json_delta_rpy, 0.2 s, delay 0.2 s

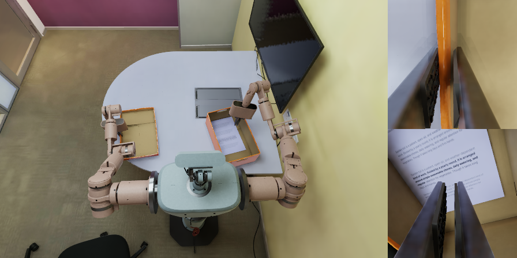R 511 -293 192, -14 12 -98, -19 -98 -9, 5. L 530 531 31, 1 0 -100, 13 -99 0, 9. Camera -176 35 1413, 47 -3 -88, -3 -100 1

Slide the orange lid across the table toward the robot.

{"right": {"position": {"x": -1.6, "y": 6.5, "z": 0.6}, "rotation": {"roll": 0.2, "pitch": 0.5, "yaw": -1.8}, "grip": 0.05}, "left": {"position": {"x": -7.5, "y": -8.9, "z": 0.4}, "grip": 0.00}}
